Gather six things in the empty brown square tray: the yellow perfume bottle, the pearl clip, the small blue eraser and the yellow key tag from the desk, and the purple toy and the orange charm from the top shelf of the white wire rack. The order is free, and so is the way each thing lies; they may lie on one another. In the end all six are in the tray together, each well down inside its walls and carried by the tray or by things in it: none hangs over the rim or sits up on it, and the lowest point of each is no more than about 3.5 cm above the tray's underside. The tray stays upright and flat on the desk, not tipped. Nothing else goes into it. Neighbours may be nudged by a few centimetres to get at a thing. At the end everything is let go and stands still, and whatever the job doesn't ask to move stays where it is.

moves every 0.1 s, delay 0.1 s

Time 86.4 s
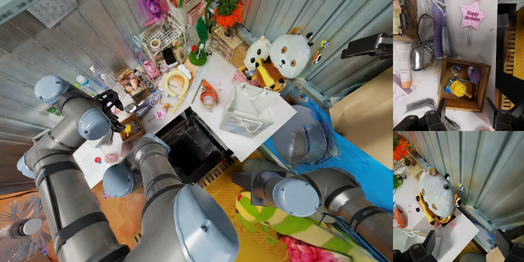C576 R598586318503588548600500492087 L405661298500600500563499422061

done
